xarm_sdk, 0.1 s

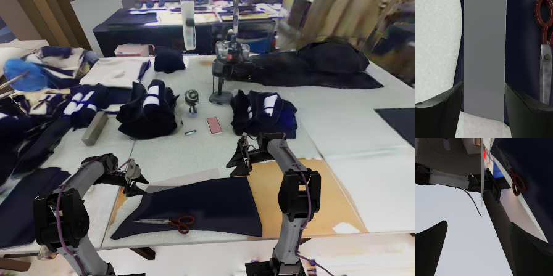R 348 -167 219, 1 95 -30, 2 -30 -95, 75. L 345 217 122, 0 -87 -49, -100 -1 1, 49. Camera -48 -41 853, 68 -5 -73, -8 -100 -1
right.set_servo_cartesian([347.8, -167.5, 219.4, -107.4, -1.6, -0.3])
right.set_gripper_position(736)
left.set_servo_cartesian([345.2, 216.9, 122.0, 179.4, -61.0, -89.1])
left.set_gripper_position(479)

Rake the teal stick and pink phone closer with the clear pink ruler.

right.set_servo_cartesian([346.7, -164.1, 220.5, -106.5, -0.5, 0.2])
right.set_gripper_position(729)
left.set_servo_cartesian([348.3, 211.9, 131.1, 181.8, -62.5, -91.3])
left.set_gripper_position(71)
